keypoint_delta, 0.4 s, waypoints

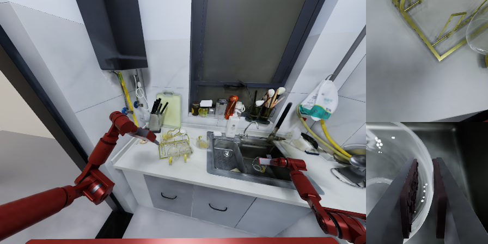R 680 709 561, 39 73 57, 92 -23 -33, 10. L -212 454 524, 21 85 49, 92 -1 -38, 94. Base. Camera 843, 0 50 86, 100 0 0

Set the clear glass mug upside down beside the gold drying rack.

R477401482492498503475503514 L498501500500500500500499500 B500500500
